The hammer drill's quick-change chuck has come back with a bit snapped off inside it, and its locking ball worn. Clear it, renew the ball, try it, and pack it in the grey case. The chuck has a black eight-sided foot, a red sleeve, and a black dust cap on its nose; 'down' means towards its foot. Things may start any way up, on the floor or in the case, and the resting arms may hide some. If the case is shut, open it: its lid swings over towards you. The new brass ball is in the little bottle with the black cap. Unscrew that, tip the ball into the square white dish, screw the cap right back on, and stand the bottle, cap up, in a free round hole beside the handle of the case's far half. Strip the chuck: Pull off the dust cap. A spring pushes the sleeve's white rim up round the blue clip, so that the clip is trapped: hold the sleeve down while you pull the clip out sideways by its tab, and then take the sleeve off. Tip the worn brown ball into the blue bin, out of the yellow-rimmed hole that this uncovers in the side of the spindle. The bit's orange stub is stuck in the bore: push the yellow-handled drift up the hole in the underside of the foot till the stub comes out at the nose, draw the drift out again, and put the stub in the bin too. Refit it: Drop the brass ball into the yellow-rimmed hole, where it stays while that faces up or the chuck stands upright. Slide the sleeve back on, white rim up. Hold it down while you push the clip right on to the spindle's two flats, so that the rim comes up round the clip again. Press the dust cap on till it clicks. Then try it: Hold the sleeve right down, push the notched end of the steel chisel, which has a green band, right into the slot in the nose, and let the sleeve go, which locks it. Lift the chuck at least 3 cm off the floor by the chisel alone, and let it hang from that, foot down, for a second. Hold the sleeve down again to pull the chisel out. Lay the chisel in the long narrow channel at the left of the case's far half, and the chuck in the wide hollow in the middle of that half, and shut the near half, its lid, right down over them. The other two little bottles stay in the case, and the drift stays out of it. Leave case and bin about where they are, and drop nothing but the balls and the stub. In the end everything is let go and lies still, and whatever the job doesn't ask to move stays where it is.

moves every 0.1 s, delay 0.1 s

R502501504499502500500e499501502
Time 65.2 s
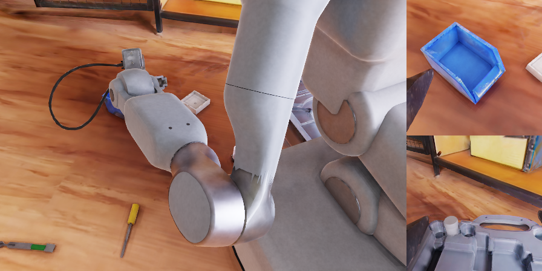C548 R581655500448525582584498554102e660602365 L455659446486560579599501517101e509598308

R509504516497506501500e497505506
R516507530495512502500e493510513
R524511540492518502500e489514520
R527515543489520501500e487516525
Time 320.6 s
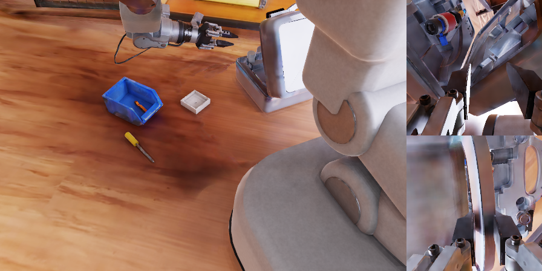C548 R587636513495600492463506593016e635494480 L528652490594528518532408476035e470568413

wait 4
R496508511501501500490
R491516523
R491517524
R491519524502501500490
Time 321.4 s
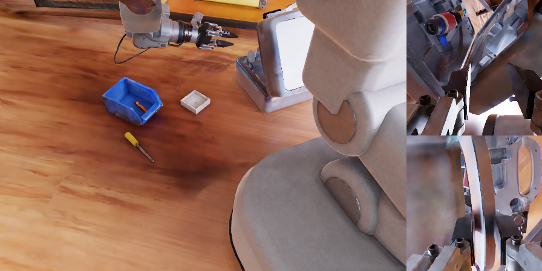C548 R585640518495600493464505593017e632498482 L528652490594528518532408476035e470568413

R490523526
R492521522
R493523520502501501490e493527508
R493527520e493531507
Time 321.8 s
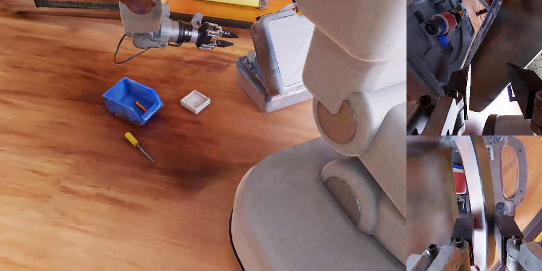C548 R581649528495600495465503593018e625508485 L528652490594528518532408476035e470568413

R494526517
R496528514501501500490
R497532513
R498530510
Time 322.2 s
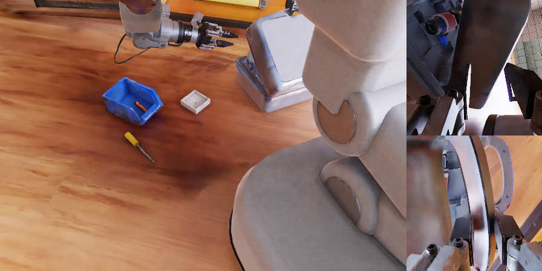C548 R578658535494600497466500594018e622518487 L528652490594528518532408476035e470568413

R499532507500500500490
R499536505
R500533502500500499490
R501533500e498534498
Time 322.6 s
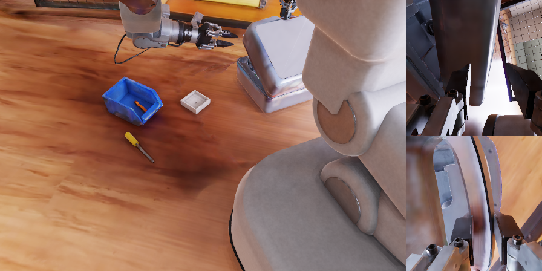C548 R577671540494600499466499594018e617532488 L528652490594528518532408476035e470568413

R500533499500500500490e499535497
R500532498
R501520495
R500515495
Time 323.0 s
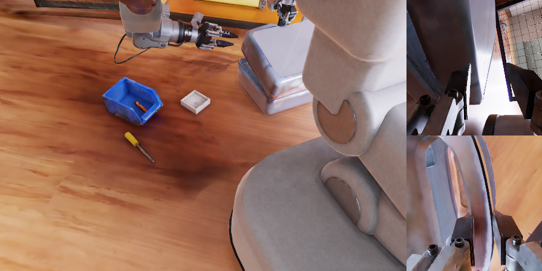C548 R577682542494600500467498594017e615543487 L528652490594528518532408476035e470568413

R499515496
R499516496
R500512495
R500510494
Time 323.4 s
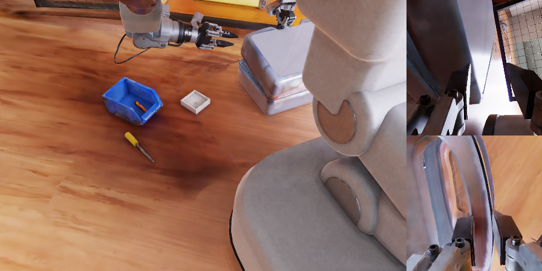C548 R577686542494600501467497594017e614548486 L528652490594528518532408476035e470568413

R500510494e504511498
R500510495e504512498
R499510495
R500510495
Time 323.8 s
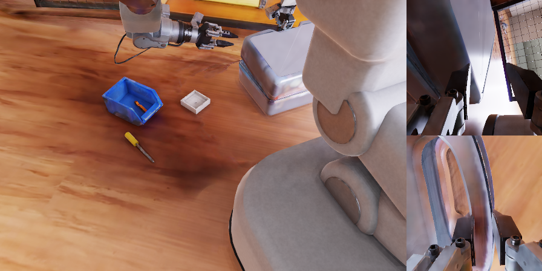C548 R577689542494600500467498594016e614552484 L528652490594528518532408476035e470568413

R500509495
R500506495
R500503495
R500502495
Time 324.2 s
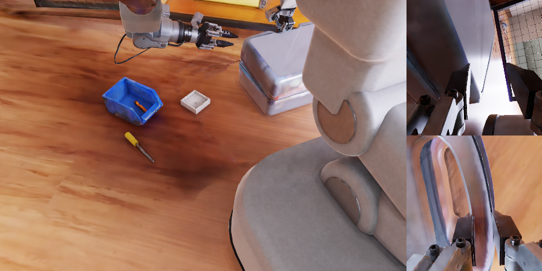C548 R577691542494600500467498594016e613555484 L528652490594528518532408476035e470568413

R500502495
R500502495
R500502495
R499501495
R499501496
R500500498
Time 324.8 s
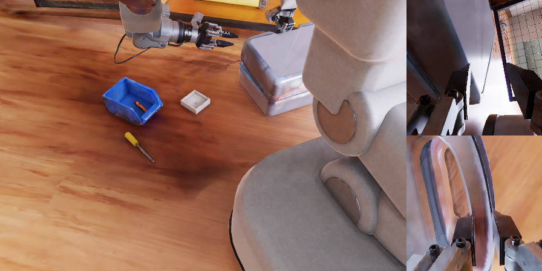C548 R577692541494600499466498594016e613555484 L528652490594528518532408476035e470568413

hold
hold
R500500499500500500514
R500500499500500500511
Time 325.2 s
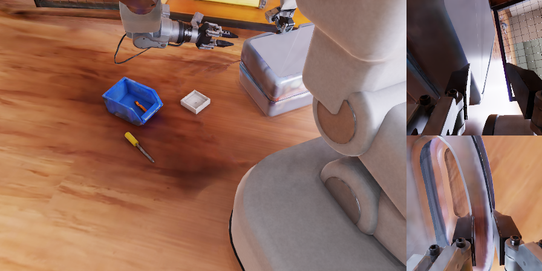C548 R577692541494600499466499594017e613555484 L528652490594528518532408476035e470568413

R500500500500500500508
R500499503
R500499503
R499499503
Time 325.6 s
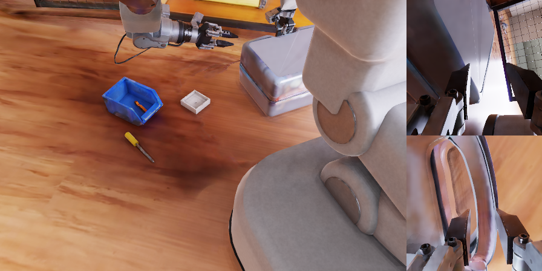C548 R577692540494600499466499594025e614553484 L528652490594528518532408476035e470568413

R499499503
R498482504
R498466505
R498457508
R497457508
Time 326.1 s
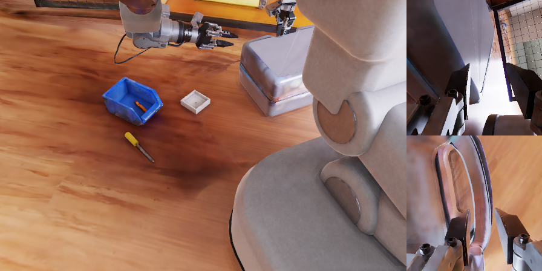C548 R576683541494600499466499594025e616547486 L528652490594528518532408476035e470568413

R496458507
R497458509e515472504
R499475506e512485502
R496491503
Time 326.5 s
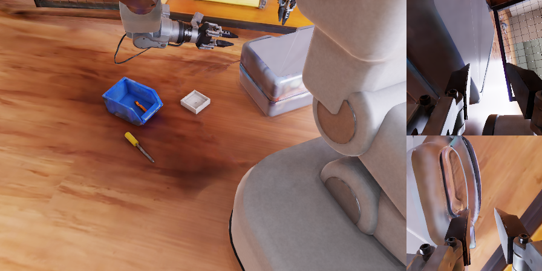C548 R576668544494600499466499594025e620536488 L528652490594528518532408476035e470568413

hold
hold
hold
hold
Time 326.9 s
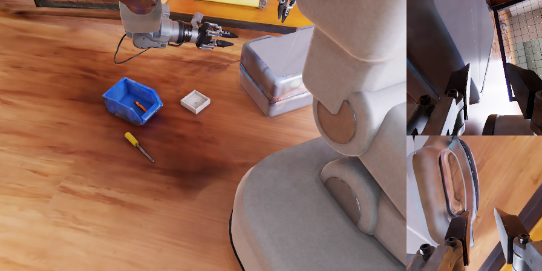C548 R575667544494600499466499594025e621535488 L528652490594528518532408476035e470568413

hold
hold
hold
hold
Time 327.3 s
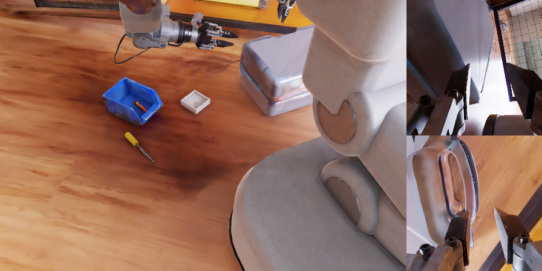C548 R575667544494600499466499594025e621535488 L528652490594528518532408476035e470568413

hold
hold
hold
hold
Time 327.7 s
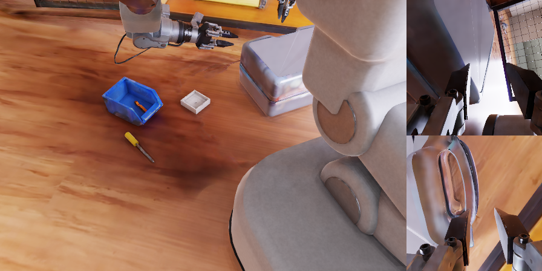C548 R575667544494600499466499594025e621535488 L528652490594528518532408476035e470568413

hold
hold
hold
hold
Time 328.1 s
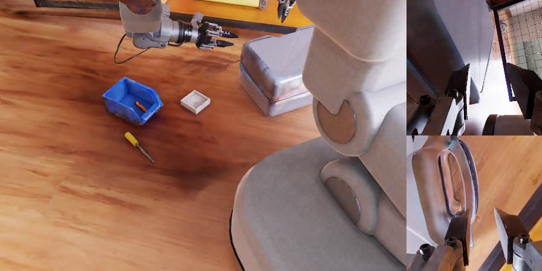C548 R575667544494600499466499594025e621535488 L528652490594528518532408476035e470568413

done
